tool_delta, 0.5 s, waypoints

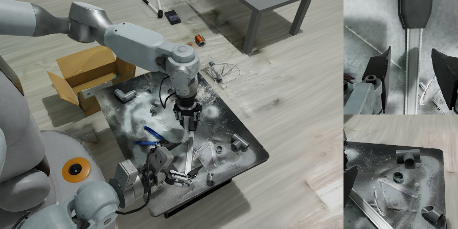R 58 677 402, 76 26 59, 61 1 -79, 92. L 64 786 576, 11 99 -2, 98 -11 -14, 35. Camera 1096, 0 78 63, 100 0 0

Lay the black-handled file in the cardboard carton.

L498506508500500499501
